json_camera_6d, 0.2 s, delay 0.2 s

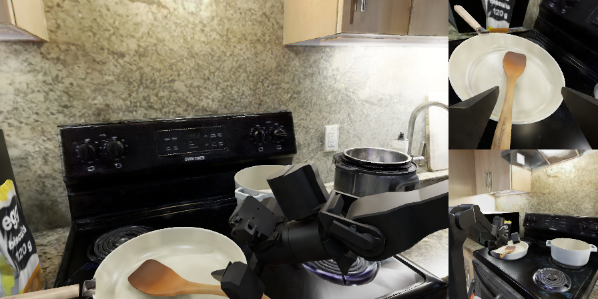R 9 181 497, -69 35 64, 43 -51 74, 86. Camera 417, -2 -97 -26
{"arm": {"position": [0.009, 0.181, 0.497], "rotation": [-0.585, -0.786, -0.201, 0.431, -0.511, 0.744], "gripper": 0.086}}

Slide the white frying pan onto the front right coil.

{"arm": {"position": [0.011, 0.184, 0.535], "rotation": [-0.537, -0.798, 0.275, 0.664, -0.198, 0.721], "gripper": 0.086}}
